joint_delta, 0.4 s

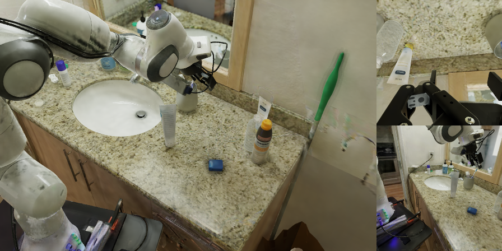R joints -20 -2 -12 -132 -5 161 3, 534 -340 234, 41 -29 -86, 55 84 -2, 76. Camera -371 -501 952, 69 16 -71, 23 -97 0

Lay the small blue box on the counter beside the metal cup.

R490513445503716439101500
